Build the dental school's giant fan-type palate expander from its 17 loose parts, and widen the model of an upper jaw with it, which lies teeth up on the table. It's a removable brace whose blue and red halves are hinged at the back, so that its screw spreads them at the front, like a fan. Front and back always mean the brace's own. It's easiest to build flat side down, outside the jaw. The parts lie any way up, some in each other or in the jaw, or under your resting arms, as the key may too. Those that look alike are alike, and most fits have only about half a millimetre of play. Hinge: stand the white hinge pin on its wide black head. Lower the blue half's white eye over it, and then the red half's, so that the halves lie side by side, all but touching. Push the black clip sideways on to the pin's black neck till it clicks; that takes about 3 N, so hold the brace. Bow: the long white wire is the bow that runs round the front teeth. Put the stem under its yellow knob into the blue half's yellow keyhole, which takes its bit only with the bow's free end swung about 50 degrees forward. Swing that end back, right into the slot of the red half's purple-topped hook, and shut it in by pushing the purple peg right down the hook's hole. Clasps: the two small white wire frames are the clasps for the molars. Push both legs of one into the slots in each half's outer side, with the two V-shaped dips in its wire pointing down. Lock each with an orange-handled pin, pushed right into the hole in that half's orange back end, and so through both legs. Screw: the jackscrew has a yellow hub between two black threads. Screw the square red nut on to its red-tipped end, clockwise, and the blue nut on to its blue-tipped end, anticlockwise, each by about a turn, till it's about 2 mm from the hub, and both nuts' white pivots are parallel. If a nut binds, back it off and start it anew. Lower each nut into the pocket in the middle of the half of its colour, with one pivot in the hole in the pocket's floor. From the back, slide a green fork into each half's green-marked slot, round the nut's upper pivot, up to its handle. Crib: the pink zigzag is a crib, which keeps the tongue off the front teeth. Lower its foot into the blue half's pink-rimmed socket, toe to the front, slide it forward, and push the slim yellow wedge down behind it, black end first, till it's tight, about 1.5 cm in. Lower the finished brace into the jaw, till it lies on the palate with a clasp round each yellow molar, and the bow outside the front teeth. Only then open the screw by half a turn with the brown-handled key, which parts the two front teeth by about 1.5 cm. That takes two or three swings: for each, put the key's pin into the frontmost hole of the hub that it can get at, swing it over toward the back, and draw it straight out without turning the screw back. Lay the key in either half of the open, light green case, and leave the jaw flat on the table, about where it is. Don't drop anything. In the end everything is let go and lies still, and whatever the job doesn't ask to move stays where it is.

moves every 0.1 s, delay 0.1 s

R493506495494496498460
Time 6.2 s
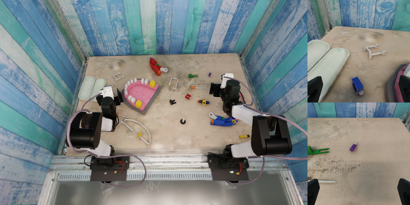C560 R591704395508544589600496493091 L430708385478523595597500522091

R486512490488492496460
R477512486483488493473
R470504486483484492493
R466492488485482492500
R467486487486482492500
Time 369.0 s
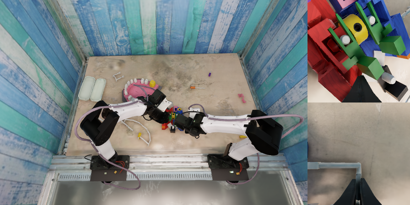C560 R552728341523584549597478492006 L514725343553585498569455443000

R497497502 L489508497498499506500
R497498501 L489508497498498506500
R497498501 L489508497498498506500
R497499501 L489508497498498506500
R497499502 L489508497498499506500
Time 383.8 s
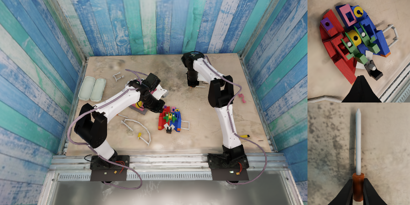C560 R559731408520598506496507400012 L506705349549587497572458445000

R500505498
R500505498
R500505499
R500505499
R500505499499500499514
R500504499500500499507
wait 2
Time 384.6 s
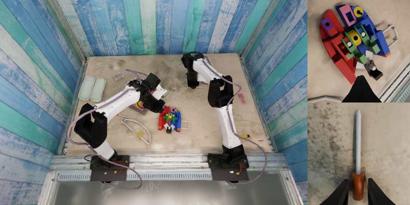C560 R559732408521598505496506400019 L506705349549587497572458445000

hold
hold
hold
hold
R500499503
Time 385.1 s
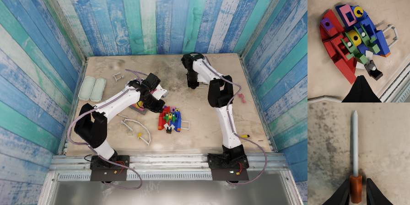C560 R559733407521598504496505400019 L506705349549587497572458445000

R500499503
R501500504
R501499504
R500498504
R499498504
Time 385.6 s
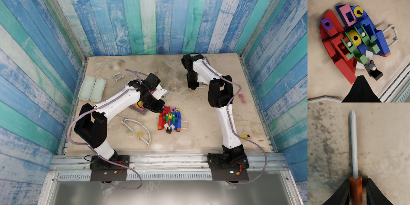C560 R559734407522598504496505400019 L506705349549587497572458445000

R499498504
R500498504
R500498504
R500498504
R500498504
R500498503
R500498502
R500498502
R500498501
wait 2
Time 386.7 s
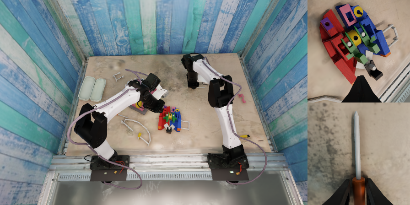C560 R560734408522597505496506400019 L506705349549587497572458445000

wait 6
R499497501
R499494501
R499495500
R499495500
R499495500500500501495
R499495500500500501495
R499495499499500501491
R499495499499500501492
R499495499499500501493
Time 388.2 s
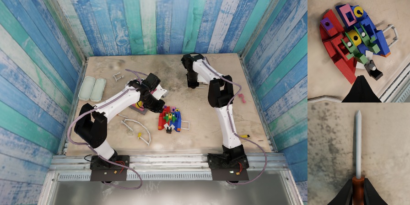C560 R559734408522597506496507400013 L506705349549587497572458445000

R499496498499500501495
R500498496498500500495
R500499495497500500505
R500499495
R500501496
